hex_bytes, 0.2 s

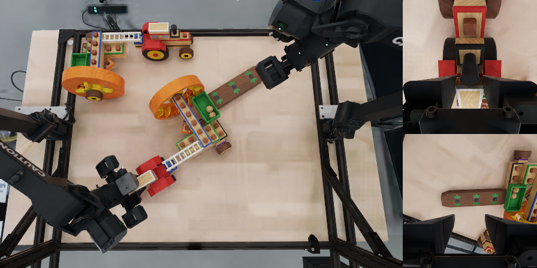R 197 552 273, -17 98 8, -84 -10 -54, 44. L -176 687 -6, 44 86 27, -53 0 85, 31. Camera 805, 0 98 20, 100 0 0

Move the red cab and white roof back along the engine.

8008008008008008006CC88A8007BB800800800FFF
